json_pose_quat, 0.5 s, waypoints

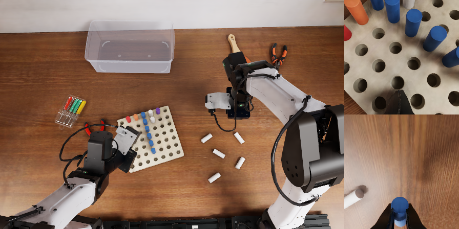R 357 -193 57, -2 -9 -100, 100 -8 -1, 12. L 261 153 29, 54 -36 -76, -54 -84 1, 0. Camera 68 29 794, 37 -2 -93, -3 -100 1
{"right": {"position": [0.357, -0.193, 0.057], "rotation": [0.027, 0.733, 0.679, -0.037], "gripper": 0.012}, "left": {"position": [0.261, 0.153, 0.029], "rotation": [0.101, 0.901, -0.265, 0.329], "gripper": 0.000}}

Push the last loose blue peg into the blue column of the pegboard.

{"right": {"position": [0.260, -0.061, 0.079], "rotation": [-0.167, 0.782, 0.558, 0.221], "gripper": 0.000}, "left": {"position": [0.252, 0.157, 0.019], "rotation": [0.097, 0.907, -0.266, 0.311]}}
